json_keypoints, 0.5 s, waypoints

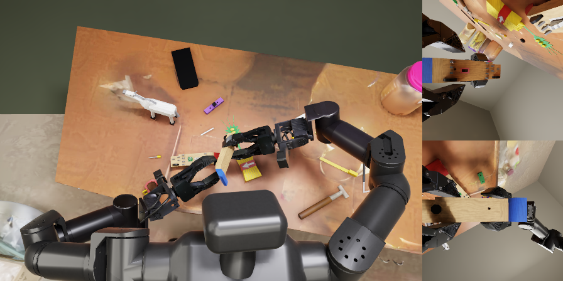R 369 -12 180, -12 93 -34, 48 36 80, 46. L 309 25 195, 53 -84 4, 49 35 80, 62. Camera 13 58 1315, 32 -1 -95, -1 -100 1
{"right": {"points": [382.7, -123.7, 221.8, 352.7, -23.8, 153.9, 384.6, -0.1, 206.9]}, "left": {"points": [245.3, 125.9, 189.4, 329.4, 38.9, 227.5, 289.2, 10.2, 161.6]}}

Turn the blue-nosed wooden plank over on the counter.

{"right": {"points": [382.6, -123.7, 221.7, 363.7, -15.5, 172.2, 373.3, -8.4, 188.2]}, "left": {"points": [257.2, 111.5, 193.0, 341.3, 24.9, 232.6, 300.8, -4.6, 165.4]}}
